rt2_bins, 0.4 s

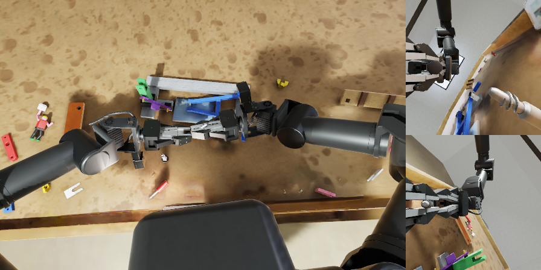R 375 -10 175, -6 100 -8, 87 1 -49, 13. L 371 23 168, -7 -99 -12, 86 0 -51, 24. Camera 146 -2 848, 30 -4 -95, -11 -99 0

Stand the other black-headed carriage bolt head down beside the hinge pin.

0 127 129 128 128 128 128 255 128 128 128 128 128 128 162
